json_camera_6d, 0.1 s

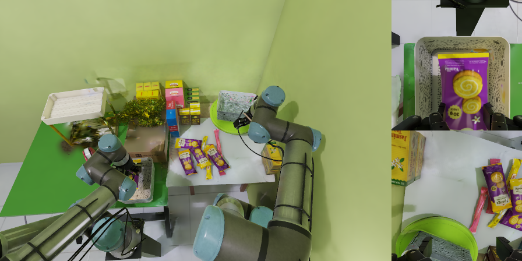R 240 -25 988, -9 30 95, -96 23 -17, 87. L -321 218 1029, 2 56 83, -100 6 -1, 52. Camera 1098, -2 -56 -83
{"right": {"position": [0.240, -0.025, 0.988], "rotation": [0.273, 0.923, -0.271, -0.958, 0.234, -0.168], "gripper": 0.087}, "left": {"position": [-0.321, 0.218, 1.029], "rotation": [0.055, 0.827, -0.559, -0.998, 0.059, -0.010], "gripper": 0.052}}

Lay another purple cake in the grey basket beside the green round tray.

{"right": {"position": [0.170, 0.047, 1.074], "rotation": [0.433, 0.818, -0.378, -0.896, 0.345, -0.280], "gripper": 0.087}, "left": {"position": [-0.321, 0.218, 1.029], "rotation": [0.056, 0.827, -0.559, -0.998, 0.060, -0.010], "gripper": 0.053}}
